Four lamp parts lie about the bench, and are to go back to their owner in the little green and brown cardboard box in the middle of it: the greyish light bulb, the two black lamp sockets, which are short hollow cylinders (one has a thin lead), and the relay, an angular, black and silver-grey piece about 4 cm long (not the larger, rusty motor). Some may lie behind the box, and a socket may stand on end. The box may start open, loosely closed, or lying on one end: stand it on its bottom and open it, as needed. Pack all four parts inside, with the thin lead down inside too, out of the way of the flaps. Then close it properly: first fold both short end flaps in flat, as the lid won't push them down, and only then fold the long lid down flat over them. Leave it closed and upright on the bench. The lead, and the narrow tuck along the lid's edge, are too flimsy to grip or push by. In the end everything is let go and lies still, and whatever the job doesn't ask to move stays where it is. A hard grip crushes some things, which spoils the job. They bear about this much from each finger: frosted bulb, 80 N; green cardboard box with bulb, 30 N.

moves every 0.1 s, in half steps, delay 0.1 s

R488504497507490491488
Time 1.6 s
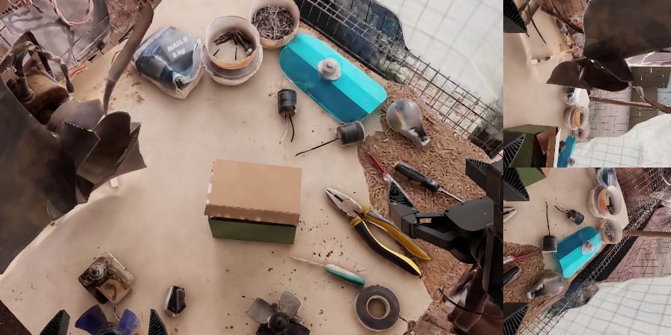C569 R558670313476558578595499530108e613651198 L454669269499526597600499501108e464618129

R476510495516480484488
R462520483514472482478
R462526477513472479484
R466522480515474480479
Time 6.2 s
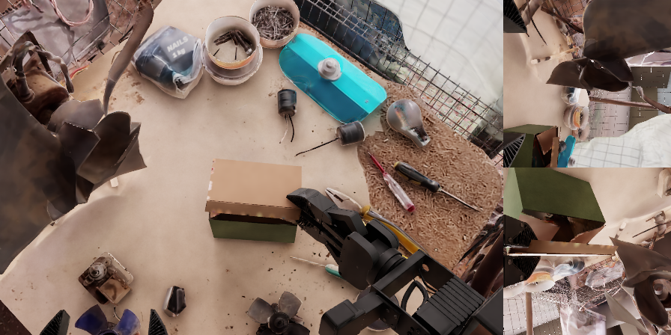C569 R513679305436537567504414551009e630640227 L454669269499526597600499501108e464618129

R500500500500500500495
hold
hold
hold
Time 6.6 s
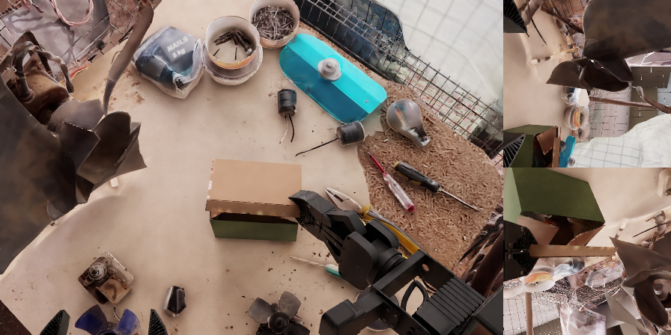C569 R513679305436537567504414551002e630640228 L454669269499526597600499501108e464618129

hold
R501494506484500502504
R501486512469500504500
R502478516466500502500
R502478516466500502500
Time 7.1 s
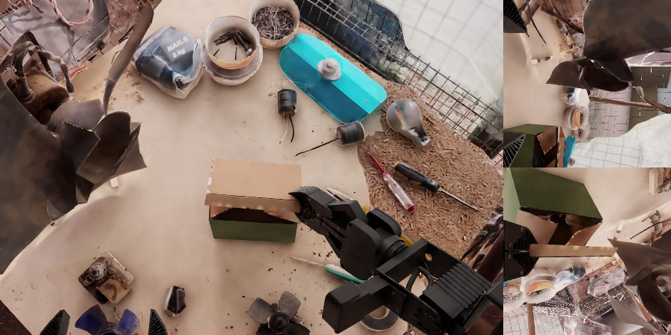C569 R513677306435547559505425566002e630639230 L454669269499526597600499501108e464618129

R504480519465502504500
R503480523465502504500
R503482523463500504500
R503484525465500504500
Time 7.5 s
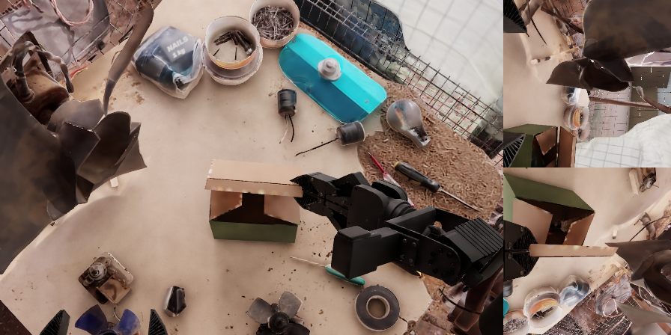C569 R513674309434559546507443582002e628640235 L454669269499526597600499501108e464618129

R503486529466502502500
R505488529466502502500
R504488531465502504500
R504490531463502504500
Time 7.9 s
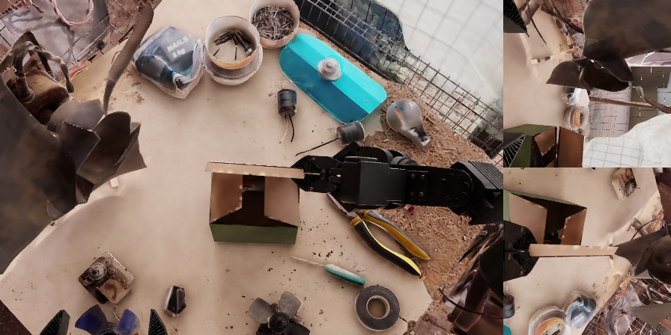C569 R513672313432568529507467594002e622642244 L454669269499526597600499501108e464618129

R504492531464502502500
R504494533466502502500
R504496533465502504500
R502496531465502504500
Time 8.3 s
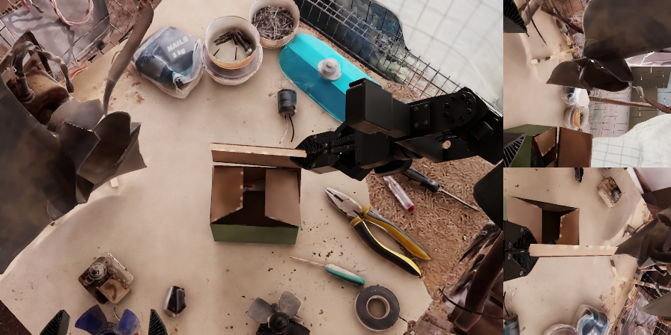C569 R514671318431572510508494600002e615641255 L454669269499526597600499501108e464618129

R502496520480502502500
R500498518484502500500
R498500514478500501500
R500500518477500503500
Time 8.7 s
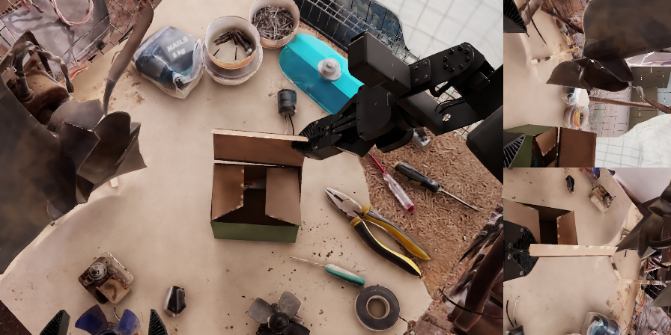C569 R514671322430571496509515599002e611639262 L454669269499526597600499501108e464618129

R499498512488500503500
R499498510490500501500
R499500508484498502500
R500502514480500502500
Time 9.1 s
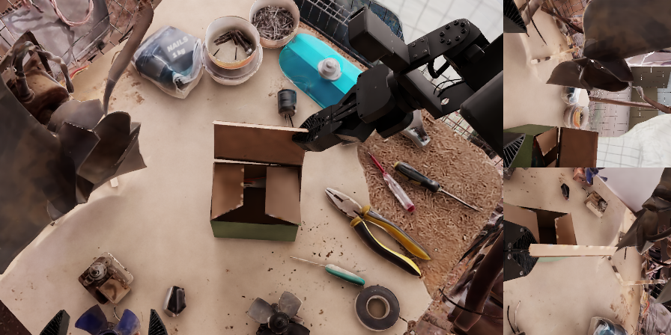C569 R515671324429569487508526596002e608637267 L454669269499526597600499501108e464618129

R498500514482500502500
R497498508492500501523
R498498504500500500523
R498498500500500500517
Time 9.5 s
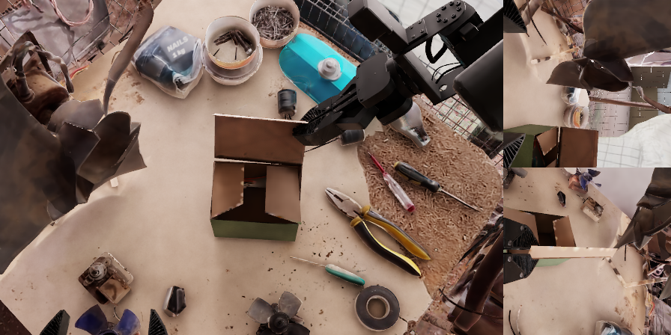C569 R515672325429568482508533594012e605635270 L454669269499526597600499501108e464618129

R498498500500500500506
hold
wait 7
R527474509
R554448519
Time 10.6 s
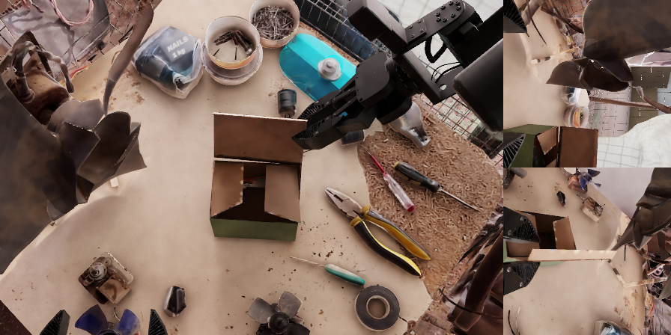C569 R516670325429567481507534594023e607634270 L454669269499526597600499501108e464618129

R553446509515498494491
R532458484526494489491
R491482461524494489487
R463502455517496490491
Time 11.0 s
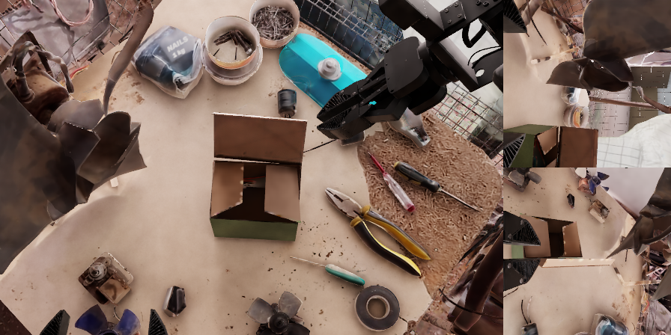C569 R522661324433574490508520598013e612631269 L454669269499526597600499501108e464618129

R459508457511494495495
R457518460508496497500
R454528464509498495500
R454528462506494497500
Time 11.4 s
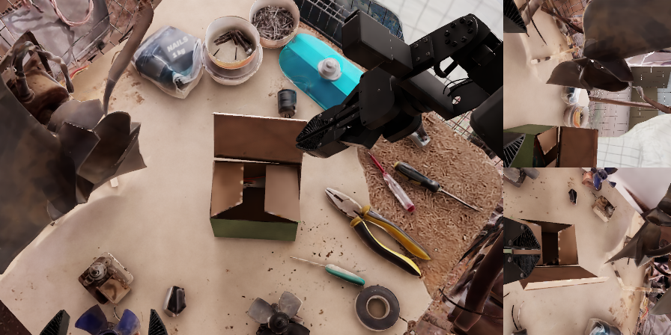C569 R514664317436577494506513599007e610633268 L454669269499526597600499501108e464618129

R463540471508496497493
R470552478509498495493
R473554474505496495500e493514491
R486530484
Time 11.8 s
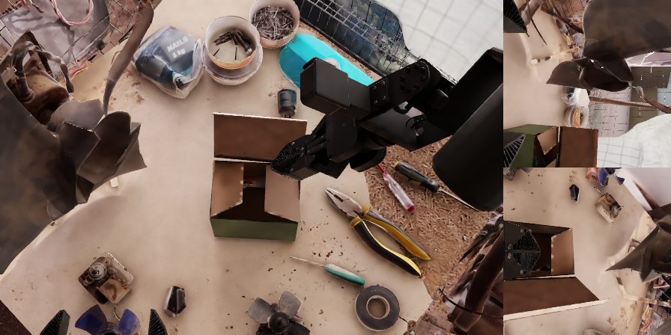C569 R506672312438579498504506600000e606638267 L454669269499526597600499501108e464618129

R495526493504498499500
R494528499506498499500
R495534491
R499528496502500496500
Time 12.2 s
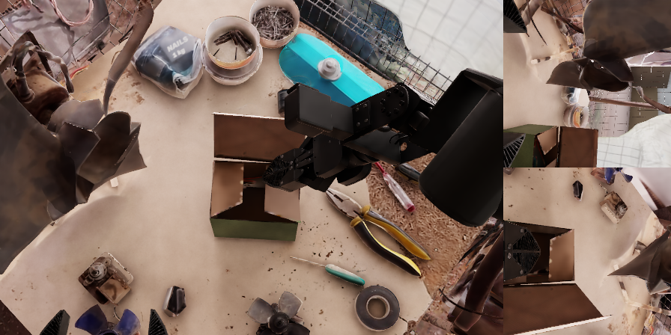C569 R504678310439579499502503600000e606639266 L454669269499526597600499501108e464618129

R499522496
R497518496
R496516498502500498500
R498518498
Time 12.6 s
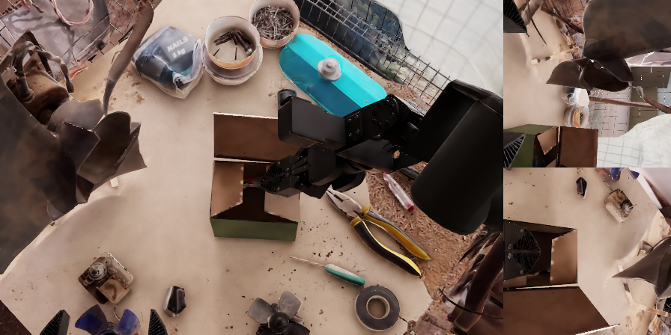C569 R503681310440580501502501600000e606640265 L454669269499526597600499501108e464618129

R499516496
R498514498502498500500
R500510500
R504508500
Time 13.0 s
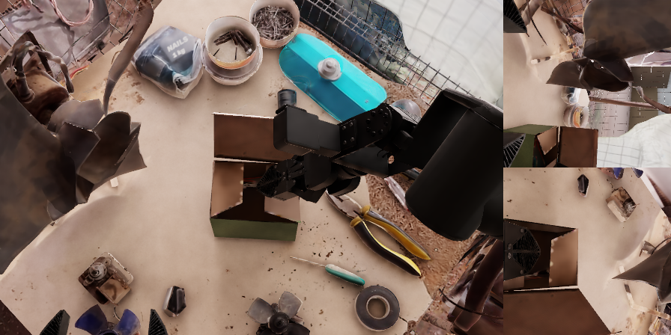C569 R502684309440580501501499600000e606641264 L454669269499526597600499501108e464618129

R506504503
R506504503
R506504503
R504504502
R504502502
hold
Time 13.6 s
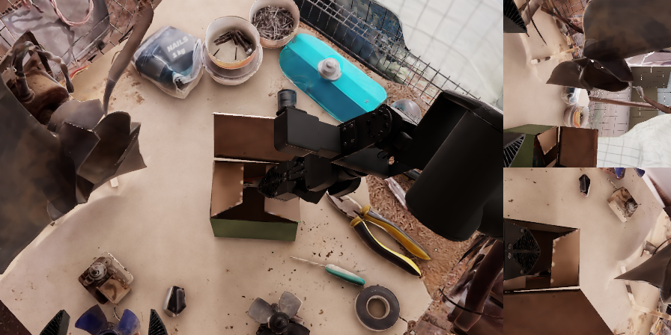C569 R502684309441581501501499600000e606641264 L454669269499526597600499501108e464618129

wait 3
R492512501
R482524502
R474532499
R474532499498500498500
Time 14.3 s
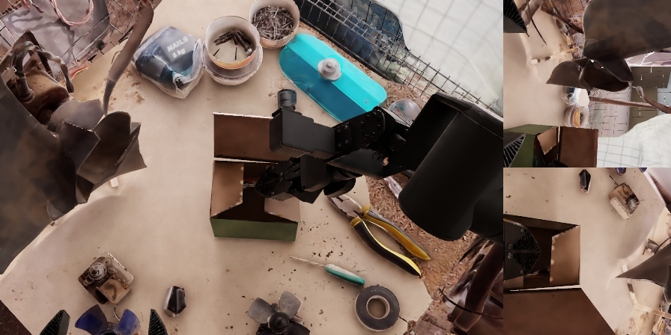C569 R501687310441581502502499600000e604642264 L454669269499526597600499501108e464618129

R476532499
R476528501
R476498501
R476468499
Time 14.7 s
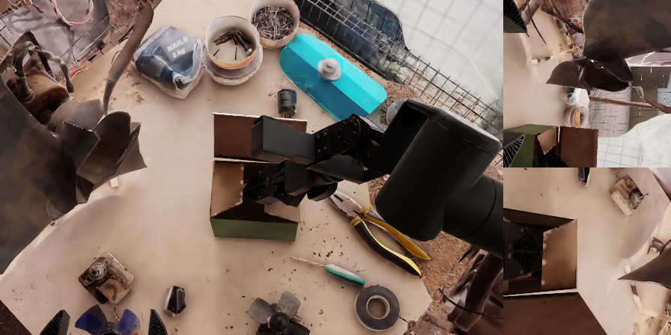C569 R496693311442582501503500600000e599644265 L454669269499526597600499501108e464618129

R469452502
R466452502
R462462499
R462474497
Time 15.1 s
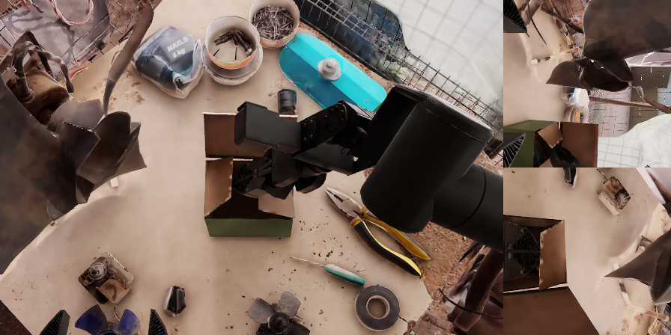C569 R491685311442581502503500600000e594642269 L454669269499526597600499501108e464618129

R466484498
R480490500
R484494500
R484500500
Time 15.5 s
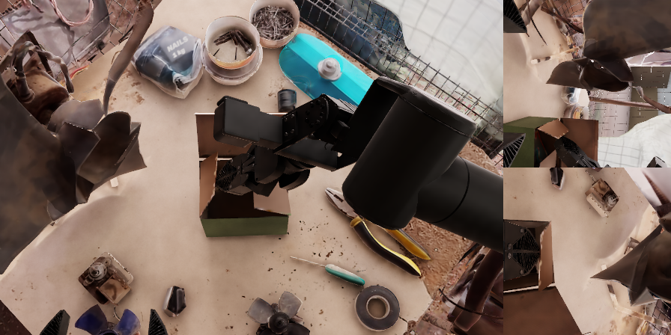C569 R486683311442581501502500600000e590642271 L454669269499526597600499501108e464618129

R482500500
R482500500
R482500500
R484500498e491492511
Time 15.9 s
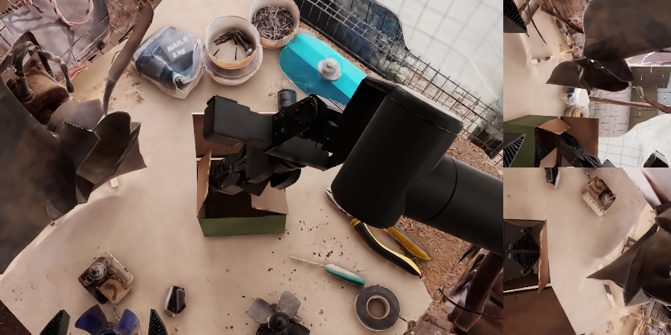C569 R483683311442581501502500600000e587642272 L454669269499526597600499501108e464618129

R486498498e495490509
R494496503
R496498500
hold
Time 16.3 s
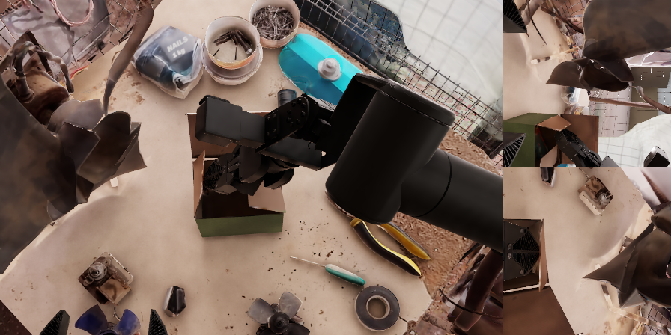C569 R482683311442581501502500600000e586640273 L454669269499526597600499501108e463618129

hold
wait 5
R520480502500498498500 L522500521497508508466
R542460505 L543502544496516518466
R547454512500498496500 L546494550498516518471e424544527
